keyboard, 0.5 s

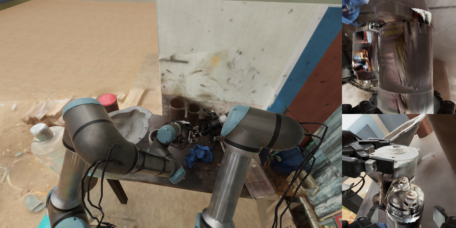R 154 841 658, -89 41 -21, 7 57 82, 88. L 83 786 692, 34 59 73, -94 17 29, 80. Camera 925, 1 71 70, 100 -1 0

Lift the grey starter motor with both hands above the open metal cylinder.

R> a4 f2 s1 x1 L> x40
